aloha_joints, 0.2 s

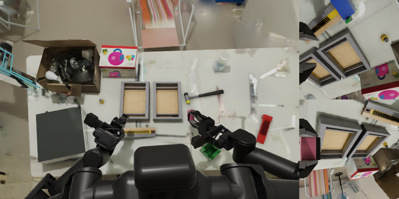R joints 11 -74 39 -129 19 15 -4, 338 -180 168, 67 54 -51, 61 -1 79, 44. L joints 15 48 -26 -146 110 -21 69, 315 152 210, 50 -25 -83, 70 -45 56, 44. Camera 36 23 1308, 33 0 -94, -3 -100 -1
[0.268, 0.841, -0.456, -2.551, 1.928, -0.359, 1.212, 0.41, 0.185, -1.298, 0.675, -2.259, 0.332, 0.260, -0.061, 0.41]

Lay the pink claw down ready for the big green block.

[0.146, 0.751, -0.488, -2.468, 2.029, -0.328, 1.247, 0.42, 0.120, -1.219, 0.712, -2.198, 0.453, 0.200, -0.026, 0.00]
